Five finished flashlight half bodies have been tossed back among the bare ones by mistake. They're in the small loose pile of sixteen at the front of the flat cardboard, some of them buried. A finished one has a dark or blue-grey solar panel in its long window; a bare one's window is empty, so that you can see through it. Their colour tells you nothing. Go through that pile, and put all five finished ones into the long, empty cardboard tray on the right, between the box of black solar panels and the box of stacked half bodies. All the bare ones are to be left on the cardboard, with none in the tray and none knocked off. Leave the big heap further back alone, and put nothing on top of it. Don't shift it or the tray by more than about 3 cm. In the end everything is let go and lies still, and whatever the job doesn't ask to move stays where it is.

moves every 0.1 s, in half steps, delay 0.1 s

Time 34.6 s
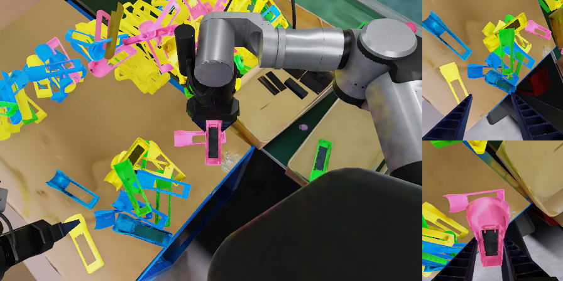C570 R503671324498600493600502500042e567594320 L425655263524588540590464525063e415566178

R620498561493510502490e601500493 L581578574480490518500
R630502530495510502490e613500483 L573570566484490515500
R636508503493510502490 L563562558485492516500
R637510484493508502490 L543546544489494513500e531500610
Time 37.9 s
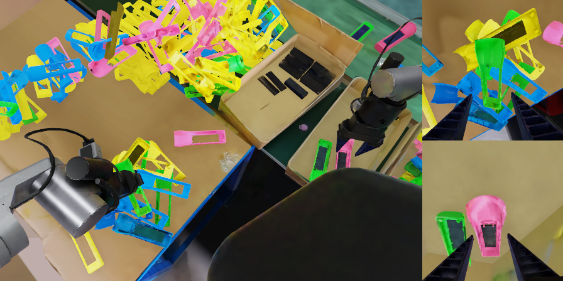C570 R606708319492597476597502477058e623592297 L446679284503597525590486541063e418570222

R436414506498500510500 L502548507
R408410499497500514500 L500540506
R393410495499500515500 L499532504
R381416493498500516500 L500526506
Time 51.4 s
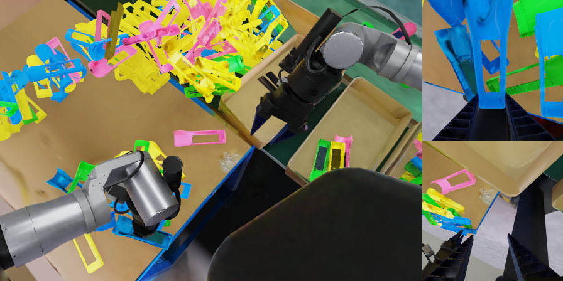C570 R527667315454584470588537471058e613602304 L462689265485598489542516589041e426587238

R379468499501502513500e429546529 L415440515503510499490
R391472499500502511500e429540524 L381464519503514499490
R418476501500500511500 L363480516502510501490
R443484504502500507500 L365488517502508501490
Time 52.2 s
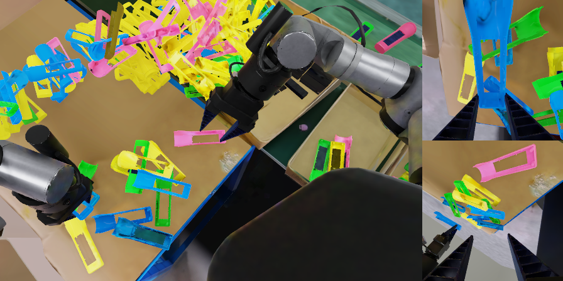C570 R498660314445578471583547470058e595611312 L414677272485599494560514579041e415580220

L371522517502506501490e504522517
L381538515504506501490
L417560509502504501490
L442570506502500501490
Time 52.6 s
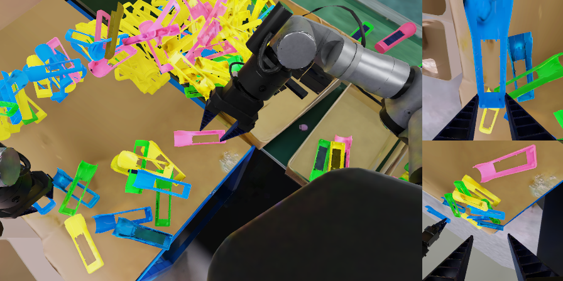C570 R498660314445578471583547470058e595611312 L389682275484599497565513575041e416586222

L473562505
L483546500
L497538503
L501536503
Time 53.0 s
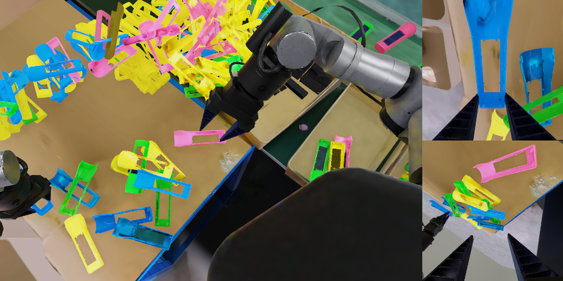C570 R498660314445578471583547470058e595611312 L383694276484599497566513574041e419595227

L502520501500500500518
L501506503500500500518
L501500503500502500515
hold
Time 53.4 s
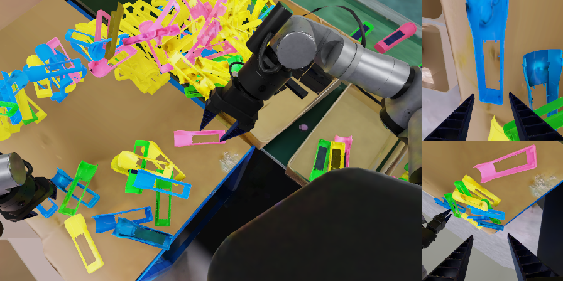C570 R498660314445578471583547470058e595611312 L383698276484599497566513574057e420598228

hold
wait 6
R492504488506494502509 L504476501
R483510477512486507509 L508454501
R470516456524474511505 L518428487507510492500
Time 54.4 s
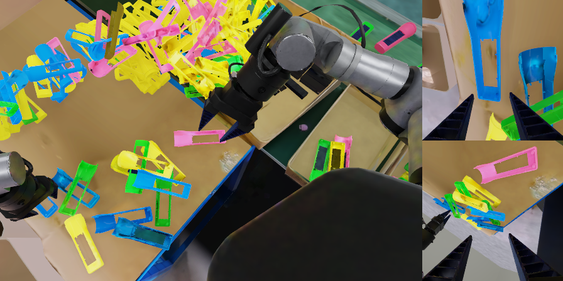C570 R497661313445579472583549473064e595612312 L384695276484599498566512574058e418595226

R462522447530466511500 L534418472515520482500
R455522434534460513500 L544408457524528477500
R451522432537458514500 L557406451530536473500
R451524428537456514500 L559404446532538473500
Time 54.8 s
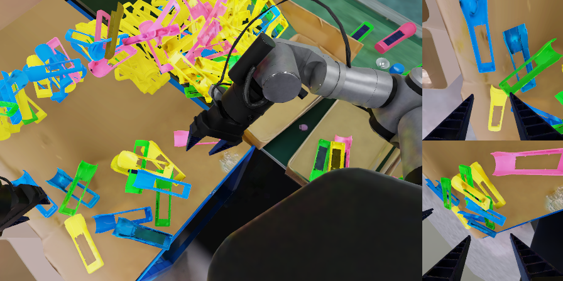C570 R489666303444580477581558506067e590615311 L391677269499599512578493562058e411582207

R452524430537456514500 L558406443533536474500
R452524430538456512500 L554404442536534477500
R452526428539456510500 L552406443538532480500
R451526428539454510500 L548414448536528484500
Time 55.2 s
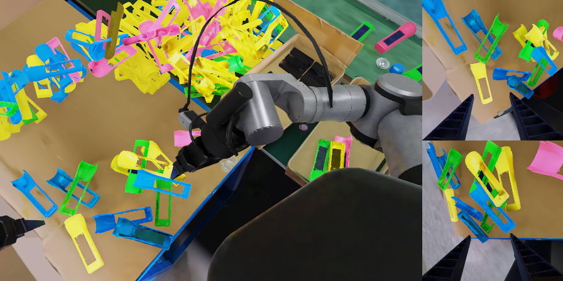C570 R478672290443580483567557547067e581620311 L404655258523591535588465533058e412571180

R452526428540454509500 L542424452533524487500
R454526431540456507500e429526484 L531446463523516490500
R454528429540456507500e427526479 L521464472515510493500
R454532429538456506500 L513484483508506497500
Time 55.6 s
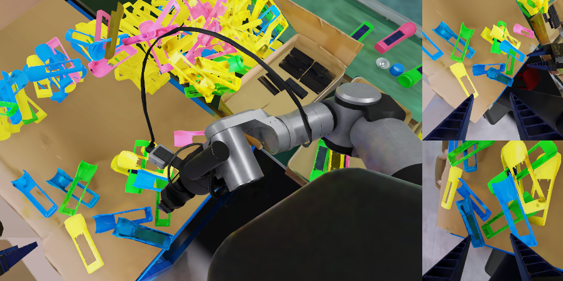C570 R468677276442581489543541581067e566625308 L411640250537578550587452510058e418565166

R455536434539456504500 L501498492
R458534441535462503500 L501502496
R464532448533466504500 L501502496
R474524462525474503500
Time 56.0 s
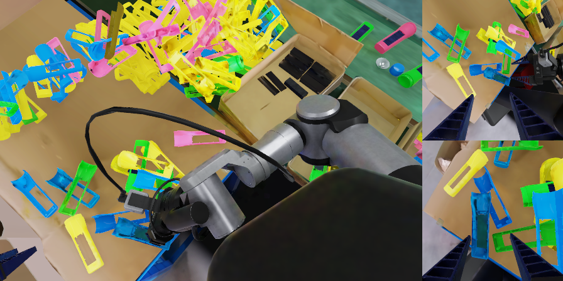C570 R458684263441581494515518597067e552627303 L412639249538577551587452507058e420564165

R483518472517482500500
R489508489509492499500
R497502497
hold
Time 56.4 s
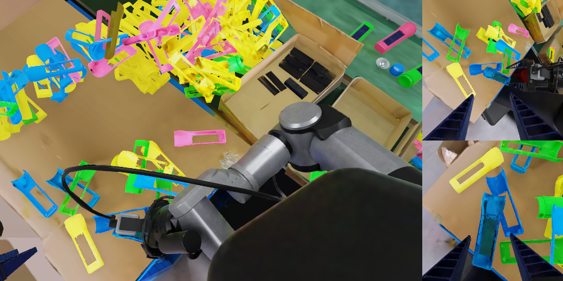C570 R455687258441581496505508600067e545628300 L412639249539577551587451507058e420564165

hold
hold
R488516498
R478532496
R475538497
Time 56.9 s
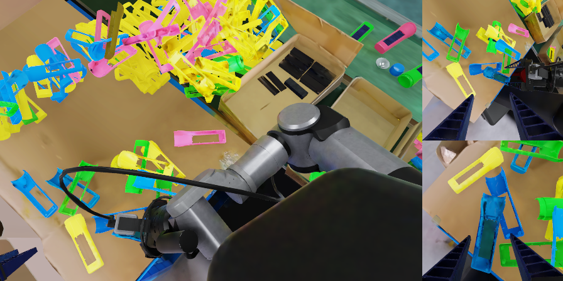C570 R453689258441581496504507600067e544628299 L412639249539577550587451507058e420564165

R479536498
R483530500
R485524499
R485520499
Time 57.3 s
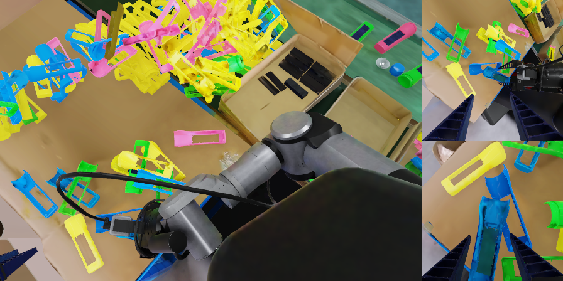C570 R449696258442581497504507600067e541630296 L412639249539577550587451507058e420564165

R485520499
R494514500502498501460
R500506500502498501460e496494505
R501502498500500500460e496492505
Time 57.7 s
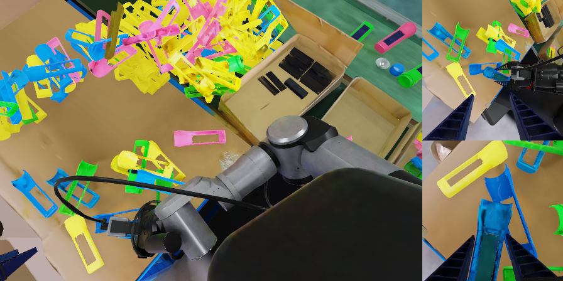C570 R447699258441581497504507600049e540630294 L412639249539577550587451507058e420564165

R499500502500500500460
R500500500500500500460
R502500501500500500460
R501476503
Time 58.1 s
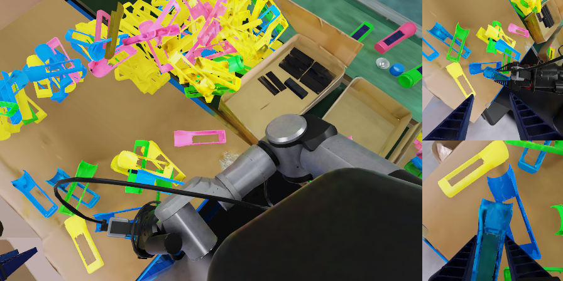C570 R446699258441581496503507600045e540629295 L412639249539577550587451507058e420564165

R503452503
R514434531499506497490
R529430558497510492490
R541432588497514490490
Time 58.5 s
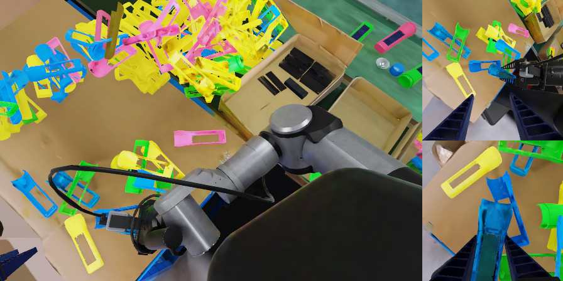C570 R450690262444583497506507600045e541625300 L412639249539577550587451507058e420564165

R550436600495514490490
R556450611495516490490
R556460618498518489490
R555470609498518489490
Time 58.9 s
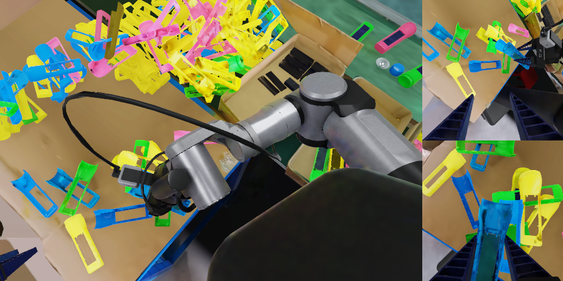C570 R462679284452588500519510598045e551616310 L412639249539577550587451507058e420564165

R548474599499516491490
R536484574498512493490e532488512
R523488552500510496490e519496505
R513494522
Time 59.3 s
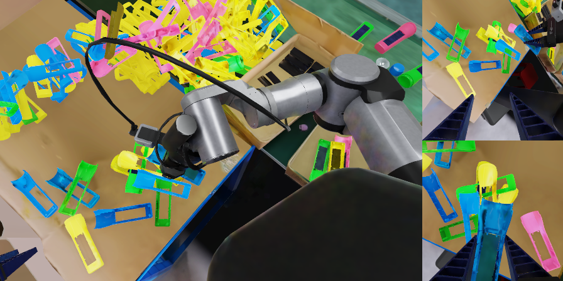C570 R471675302458591504529509595045e560611315 L412639249539577550587451507058e420564165

R503498510
hold
hold
hold
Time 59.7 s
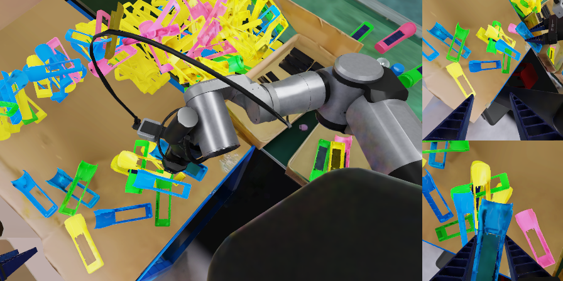C570 R472674304459591505530509595045e562610316 L412639249539577550587451507058e420564165

hold
R520498514499504497490 L519512512492492499505
R542496531500508496490 L538524525485482499505
R573494556501514492490 L570540546478472500500
R594494568500520489490 L591552558470464501500
R609492580501524487490 L611558568470460501500
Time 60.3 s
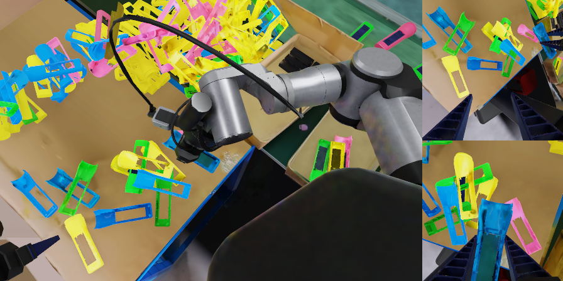C570 R483674312464593507538508592045e570608317 L421646254531584545583453530063e418565167

R614492582500524489490 L619566575468452505500
R615492585502524490490e584482493 L633574585467442507500e459540643
R616492583502524488490e577482489 L647580597467434509500e465546694
R623494564502524490490 L659588605467424513500e486552745
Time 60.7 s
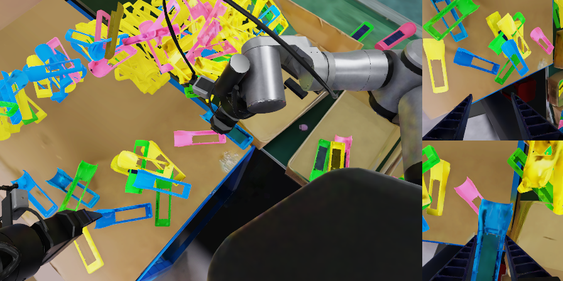C570 R508672330474595514554503584045e587602317 L436657263520592534573462557063e413570180

R632496552502526488490 L671594614467416519500e521558788
R639498529502526488490 L674594617472412524500e560562808
R640496515504526491490 L677594621474410529500e603564813
R642498509505524491490 L654582608482420530500e620556770
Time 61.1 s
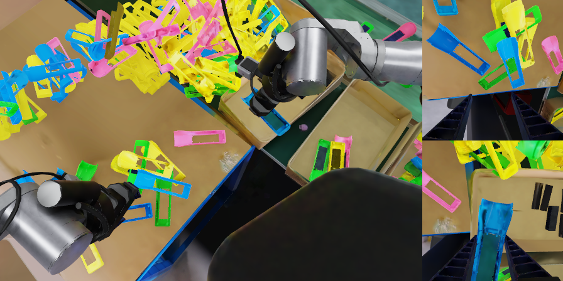C570 R536671340485597519569497572045e605593311 L454669273508597521552478582063e413577208

R642500509505524491490 L630568592489434528500e626548719
R644502510506524489490e561418442 L588542561497458520500e597530640
R646502511506526489490e541406443 L542516531501484509500e550512560
R644502510505526491490 L502502511
